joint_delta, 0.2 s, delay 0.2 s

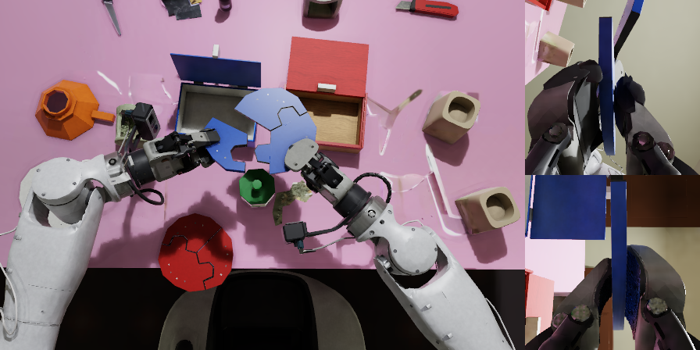R joints -89 -55 60 -104 -155 9 -15, 402 -44 182, 65 76 0, 0 0 100, 7. L joints 83 -69 -81 -90 -28 16 -55, 419 91 177, 41 -90 -13, 38 4 93, 7. Camera 229 3 925, 17 0 -98, 2 -100 0

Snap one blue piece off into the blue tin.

R500500500500500500500493 L500504495500496500497493
